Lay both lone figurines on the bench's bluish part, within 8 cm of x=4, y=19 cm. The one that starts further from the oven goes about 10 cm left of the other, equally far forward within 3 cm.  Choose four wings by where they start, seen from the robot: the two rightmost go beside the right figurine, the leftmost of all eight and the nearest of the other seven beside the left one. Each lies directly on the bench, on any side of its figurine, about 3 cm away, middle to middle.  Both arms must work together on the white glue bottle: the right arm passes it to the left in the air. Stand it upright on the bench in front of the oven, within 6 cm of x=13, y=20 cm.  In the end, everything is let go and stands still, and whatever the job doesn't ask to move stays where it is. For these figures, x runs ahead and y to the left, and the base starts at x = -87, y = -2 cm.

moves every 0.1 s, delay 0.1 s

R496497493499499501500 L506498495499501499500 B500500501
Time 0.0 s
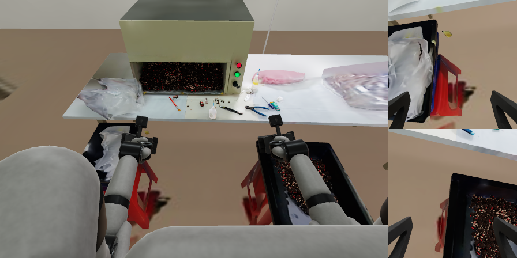C546 R582655384512567574598479502089e572602266 L443656384487567573598521498089e453602267

R494493487498499502500 L513498489497501498500
R489489478496497503485 L521495482496502497489
R485488472495496504485 L527497475495503495489
R484487469495496504493 L528495473495503496493
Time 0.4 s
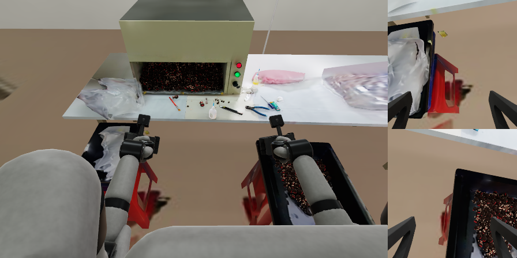C546 R579652378508570571598483505078e574603262 L448652381490568572598519496081e452603264

R484488469495496505489 L526495473495503496490
R485487469495496505488 L528494473495504496490e509508481
R485486469494496504493 L527494473495504496495e510508482
R491490479496497503500 L522499480496502496500
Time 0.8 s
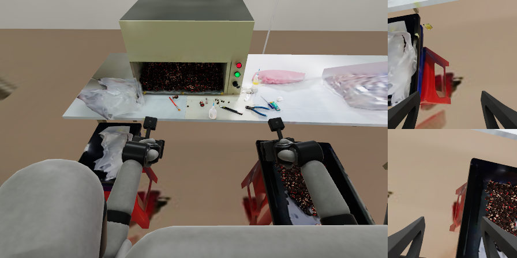C546 R571646365499576566599490512061e577605253 L457648371495572569598515490067e453605257

R490490480497497503488 L525497481496503495490
R489489475496497503487 L527494478495503495490
R484486472495496505493 L532491475495504495494
R492491481497498503500 L521497481496502496500
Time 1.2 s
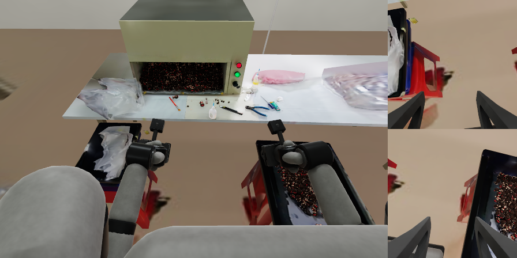C546 R566641356492579561598496518048e578605248 L466644364502576565598510485057e455607252

R496494489499499501500 L518497483496502497491
R497497492499499501500 L518496483496502497490
R497496493499499501500 L521495484497502497494
R499496495 L515498486497501497500
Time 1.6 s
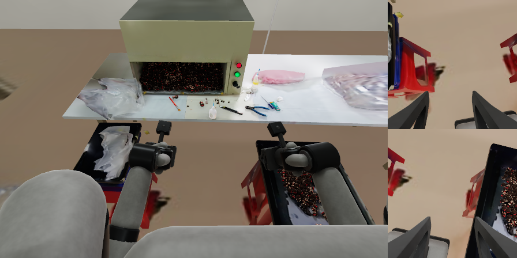C546 R564639351489581558598499520048e578605245 L473642357507578562598506482047e456608250

R498497496499500501500 L513499488497501497500
R499498497e507497500 L512498491498501498500
R500498499e508497500 L511499492498501498500
R504498502 L509499492498501498500
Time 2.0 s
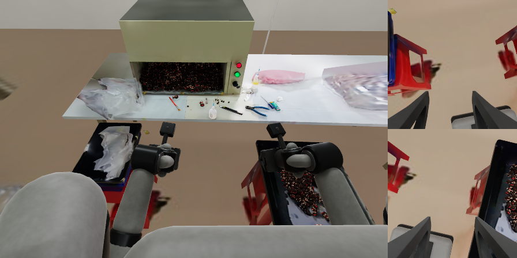C546 R562639348487582556598502521048e579605244 L477641354509579560598504480047e457608248

R504497504 L509499493498501498500
R503497504 L510499493498501498500
R503497504 L509500493498500498500
R503497504 L507500494
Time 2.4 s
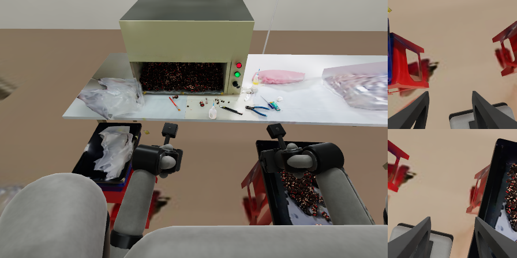C546 R562639348487582556598502521048e580605244 L479640352510580559598503479047e458608247

R502498503 L506501496
R501498502 L504501497
L504501498
L504501498
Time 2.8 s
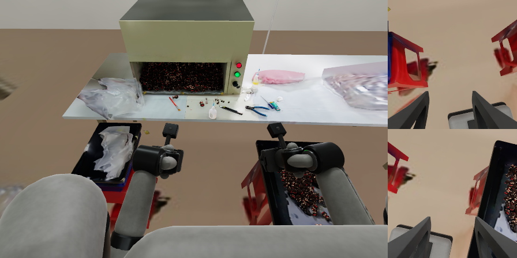C546 R562638348487582556598501521048e580605244 L479640351510580559598503479047e458608247

L504501498
L504501498
L504501498
L503501499
L502501499
hold
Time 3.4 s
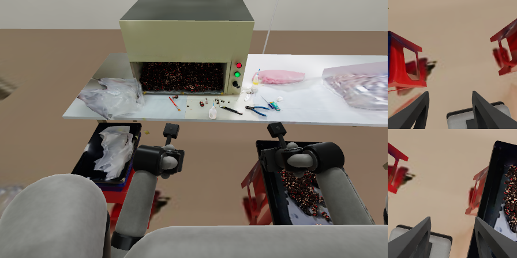C546 R562638349487581557598501521048e580605245 L480640351511580559598502479047e459609247

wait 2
B505502500
B509503500
B514504499
B517505499
B519506499
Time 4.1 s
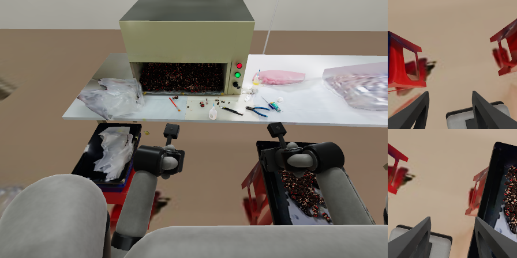C547 R564642349486581556597501522048e584608245 L482644349510580559598501481047e463612245

B519506499
B519507500
B519507500
B519507499
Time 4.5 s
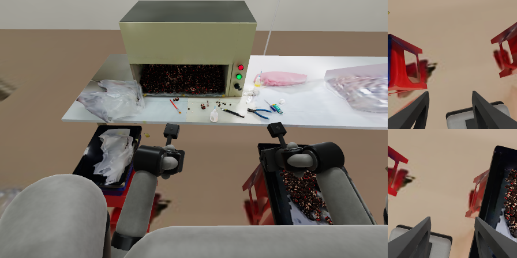C546 R567638349487581557598501521048e586604245 L486639350511580558598501480047e465608246

B518506499
B518506499
B518506499
B519506499
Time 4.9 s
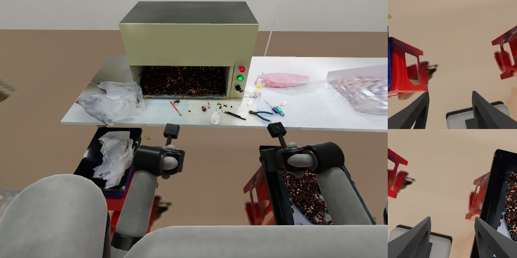C546 R564638348487581557598501521048e582604244 L482640350511580558598501480047e461609246

B519506500
B519506500
B519507499
B518507499
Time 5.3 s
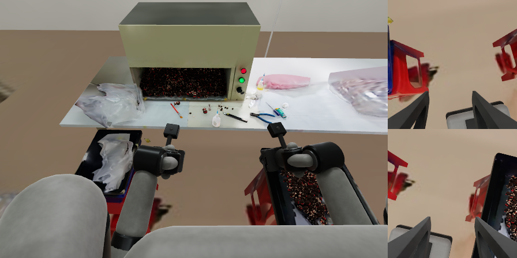C546 R563639349486581556597501523048e583606245 L481641349510580559598501481047e461610245

B518507499
B518506499
B519506499
B519506499
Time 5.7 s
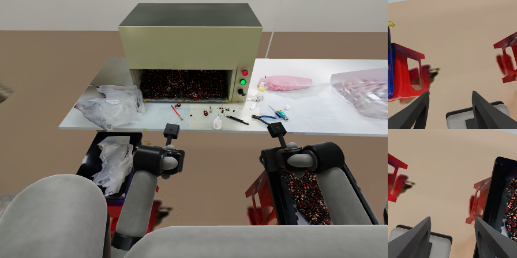C546 R561640346487581556598501522048e580606242 L480642347511580558598501480047e459610243

B519506499
B519507499
B519507499
B518507499
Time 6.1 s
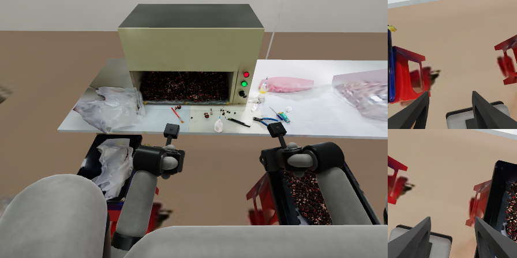C545 R563638349487581557598501521048e581604245 L481639351511580558598501479047e460608247

B518506500
B518506500
B519506499
B519506499
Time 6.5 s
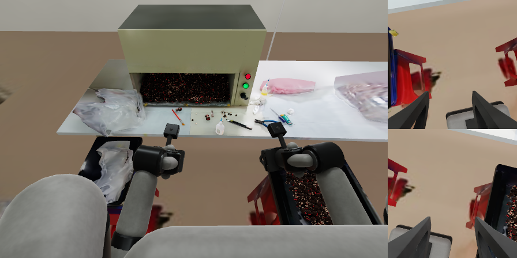C546 R565637346487581557598501522048e583603242 L483639347511580558598501480047e462608243

B519506499
B519506499
B518506499
B518507499
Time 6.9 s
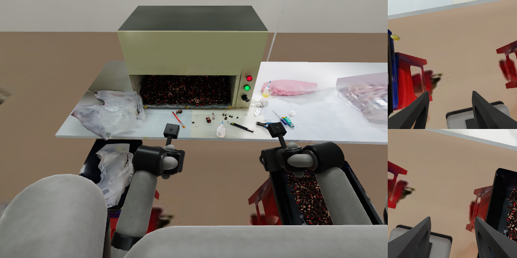C546 R561638350487581557598501522048e579604246 L479640351511580558598501480047e458609247

B518507499
B519507500
B519506500
B519506499
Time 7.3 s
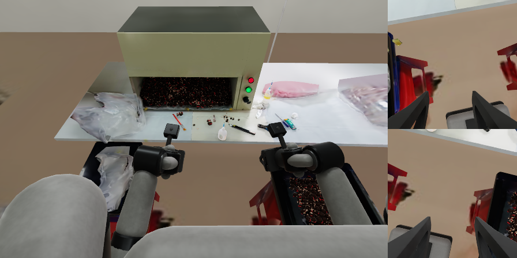C547 R565643345487581557598501522048e583609241 L483644346511580558598501480047e462613242

B519506499
B518506499
B518507499
B518507499
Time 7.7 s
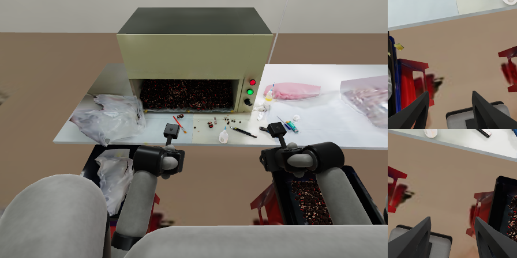C546 R563640350487581557598501521048e581606246 L481641352511580558598501480047e460610248

B519507499
B519506499
B519506500
B519506500
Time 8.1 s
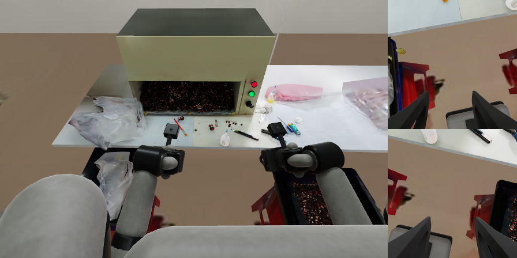C546 R560643348487581557598501521048e578609244 L478645349511580558598501480047e457613245

B518506499
B518506499
B518506499
B519507499
